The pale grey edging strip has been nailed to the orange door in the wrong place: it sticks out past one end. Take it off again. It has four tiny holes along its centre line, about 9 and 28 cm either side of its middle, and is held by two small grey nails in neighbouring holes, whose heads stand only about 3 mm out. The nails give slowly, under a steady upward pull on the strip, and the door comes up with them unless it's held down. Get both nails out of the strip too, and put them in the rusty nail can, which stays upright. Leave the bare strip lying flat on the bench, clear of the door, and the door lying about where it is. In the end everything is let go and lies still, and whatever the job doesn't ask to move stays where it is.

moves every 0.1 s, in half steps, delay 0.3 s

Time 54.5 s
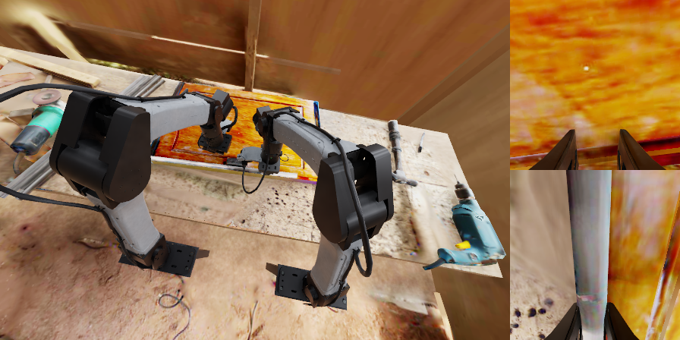C563 R521639316504600492510507599017 L476641336502599510597500475029

R496370499515500508490 L505592503
R496370501515500508490 L505592503
R496370501515500508490 L505592505
R496370499515500508490 L505592505
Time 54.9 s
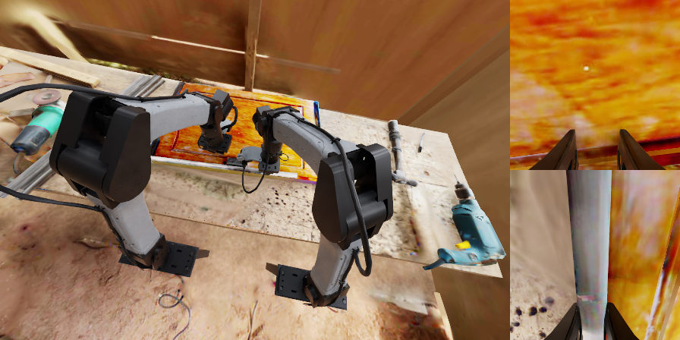C563 R521639316504600492510507599017 L476641336502599510597500475029

R496370499515500508490 L505592503
R496370499515500508490 L505592503
R496370501515500508490 L505592505
R496372501515500508490 L505592505
R496374501516500510490 L505592505
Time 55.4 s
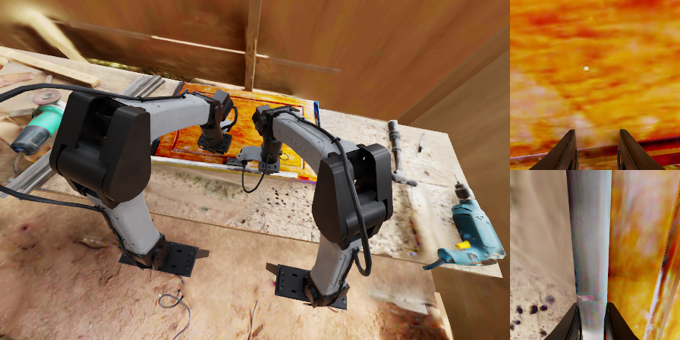C563 R521638316505600492510508599017 L476641336502599510597500475029

R496378499516500510490 L505592503
R496382499516500510490 L505592503
R496384499516500510490 L505592503
R496386501518500510490 L505592505
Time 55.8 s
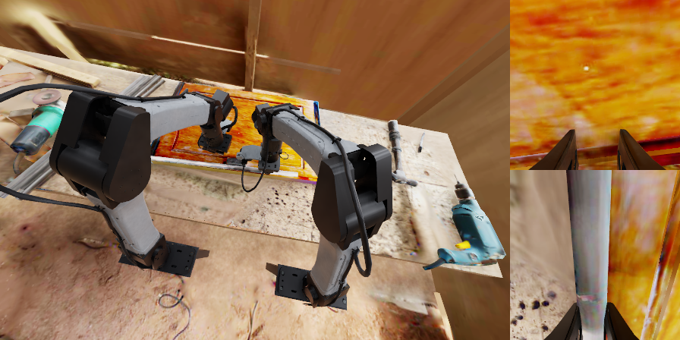C563 R521637316505600492510508599017 L476641336502599510597500475029

R496390499516500512490 L505592505
R496414501516500510490 L505592505
R496456501507500507490 L505592503
R496478503505500505490 L505592503
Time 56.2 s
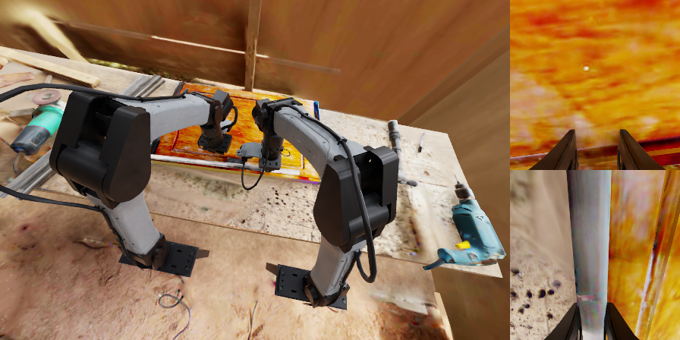C563 R521630316505600494510505599017 L476641336502599510597500475029

R495478507505500505490 L505592503
R495478509507500507490 L505592505
R495478509507500507490 L505592505
R494480511507500507490 L505592505
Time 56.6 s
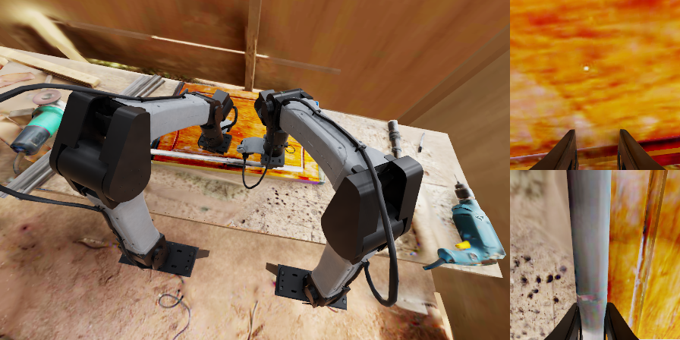C563 R521624315504600496510503599017 L476641336502599510597500475029

R493480509507500507490 L505592503
R494480511507500507490 L505592503
R494480511507500507490 L505592503
R494480511507500507490 L505592505
R494478511507500507490 L505592505
R494480511507500507490 L505592503
R495480509507500507490 L505592503
R495480509507500505490 L505592505
R495482509507500505490 L505592505
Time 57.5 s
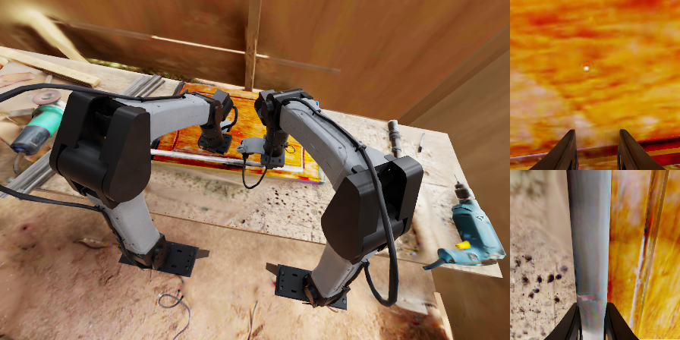C563 R521624315503600496510504599017 L476641336502599510597500475029

R495480509507500505490 L505592505
R495480509507500505490 L505592503
R495480509507500505490 L505592503
R494486487507500507490 L505580503
R491490465507500507490 L505570505
R489502439507500507490 L505562503
R483510428507500509490 L502558502492500501500
R480514442509502509490 L502556500492500501500
R480534462511504508490 L504548499492500501500
